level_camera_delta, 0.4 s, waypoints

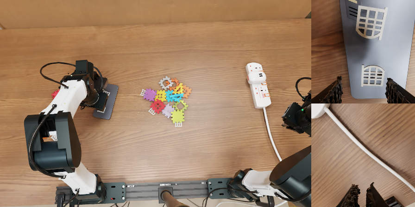R 451 764 186, -1 100 -2, 77 0 -64, 5. L -244 862 297, 0 100 7, 97 1 -24, 43. Camera 908, -1 94 33, 100 1 0

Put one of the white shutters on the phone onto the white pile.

R500500500500500500499 L507526490492503500499
